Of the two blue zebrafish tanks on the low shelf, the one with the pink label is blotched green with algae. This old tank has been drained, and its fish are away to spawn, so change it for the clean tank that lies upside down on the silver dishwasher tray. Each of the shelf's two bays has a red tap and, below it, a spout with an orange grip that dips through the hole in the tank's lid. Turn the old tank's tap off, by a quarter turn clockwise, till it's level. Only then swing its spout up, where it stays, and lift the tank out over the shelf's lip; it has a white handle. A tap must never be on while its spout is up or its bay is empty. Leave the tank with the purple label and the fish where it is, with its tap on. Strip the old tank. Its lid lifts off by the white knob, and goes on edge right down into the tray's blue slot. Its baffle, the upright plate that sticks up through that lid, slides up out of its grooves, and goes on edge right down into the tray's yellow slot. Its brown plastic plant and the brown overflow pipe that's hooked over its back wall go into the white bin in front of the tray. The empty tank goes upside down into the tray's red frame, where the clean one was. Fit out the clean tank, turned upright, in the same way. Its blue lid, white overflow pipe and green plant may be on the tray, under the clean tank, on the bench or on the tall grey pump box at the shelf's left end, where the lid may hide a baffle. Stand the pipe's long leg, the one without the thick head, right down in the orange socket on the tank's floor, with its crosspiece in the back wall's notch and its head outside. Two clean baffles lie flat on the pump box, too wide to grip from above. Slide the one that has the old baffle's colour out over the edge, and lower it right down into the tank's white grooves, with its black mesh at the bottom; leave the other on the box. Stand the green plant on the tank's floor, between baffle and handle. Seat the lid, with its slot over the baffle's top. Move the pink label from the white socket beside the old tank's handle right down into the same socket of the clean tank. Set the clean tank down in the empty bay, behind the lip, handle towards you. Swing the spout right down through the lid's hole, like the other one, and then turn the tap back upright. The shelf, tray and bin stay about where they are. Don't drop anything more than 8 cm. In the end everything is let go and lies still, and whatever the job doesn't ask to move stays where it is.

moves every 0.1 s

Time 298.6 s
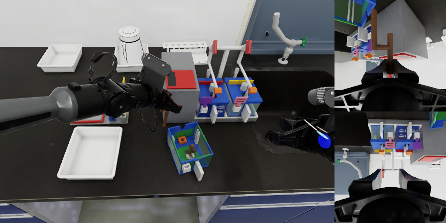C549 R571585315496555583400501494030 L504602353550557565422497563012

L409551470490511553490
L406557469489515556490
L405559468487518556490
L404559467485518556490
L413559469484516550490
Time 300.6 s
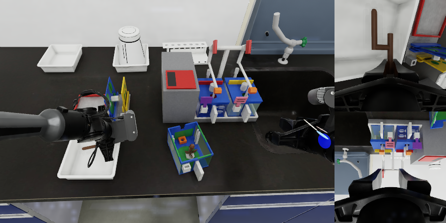C549 R571585315496555583400501494030 L457638340496588548482452586012

L490506494497498504490
L494503497499499502490
L496501499
L498500500
hold
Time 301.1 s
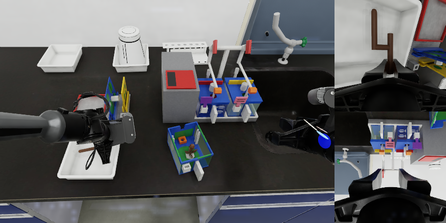C549 R571585315496555583400501494030 L455639339494588546482453587012

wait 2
L501504499
L503508498499501500490
L503513497
L503516497
L503513498
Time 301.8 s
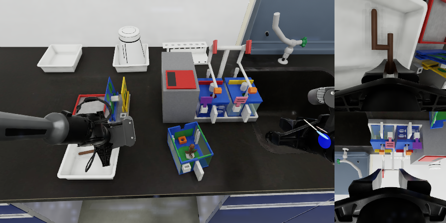C549 R571585315496555583400501494030 L454643338492589545483454587012

L503510499
L502504501500500500490
L501500503
L501499503
L502498503
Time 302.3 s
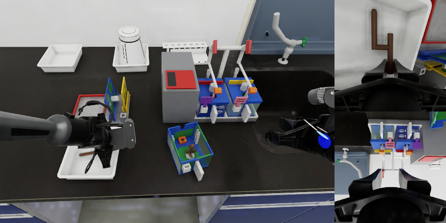C549 R571585315496555583400501494030 L454644338493589545484454587012

L502498503
L502498503
L502498503
L502498503
L501499502
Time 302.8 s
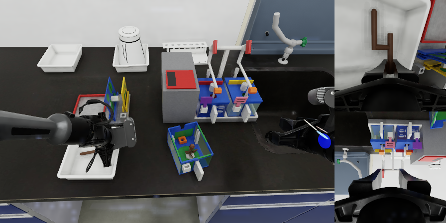C549 R571585315496555583400501494030 L455644339493589546483454587012

hold
hold
hold
hold
L500500500501500500517
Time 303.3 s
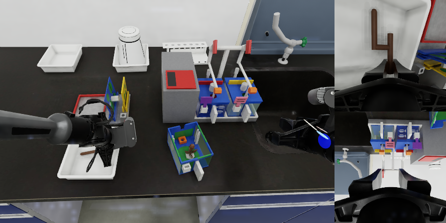C549 R571585315496555583400501494030 L455644339493589545483454587014

L500500500501500500517
L500500500501500500513
hold
L502492495
L504484491
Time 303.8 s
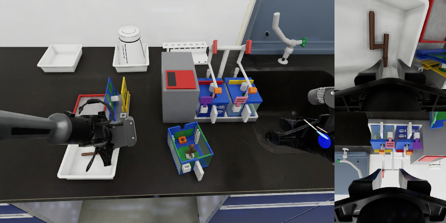C549 R571585315496555583400501494030 L455643339493588547483453587028

L507474486500501499500
L509469482
L527466486499501492500
L545464490498501487500
L569467495495501480500
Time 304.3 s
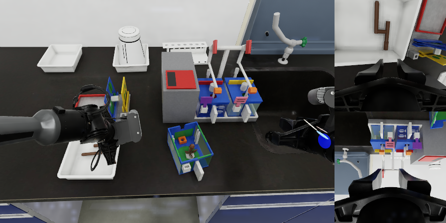C549 R571585315496555583400501494030 L464631335499589545479456587028

L585470498494502475500
L593473498492502472500
L596476497490502471500
L597480497489502470500
L597481497489503470500
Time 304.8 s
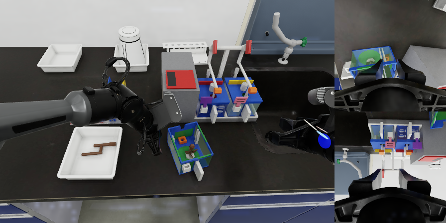C549 R571585315496555583400501494030 L499623333530590531468479592028

L587492497490504473500
L578502498492505476500
L555508498494504483500
L538507500497503488500
L519502501499500493500
